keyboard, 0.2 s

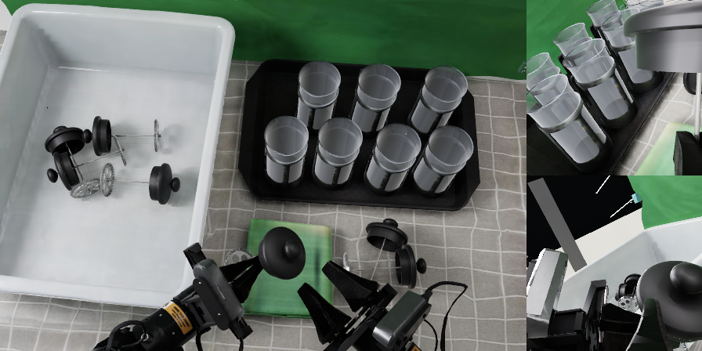R 75 776 204, -69 -7 72, 64 40 66, 48. L -11 843 249, 73 25 64, 52 41 -75, 4. Camera 1014, 0 91 42, 100 0 0

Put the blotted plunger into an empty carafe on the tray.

R> x1 L> a1 x4
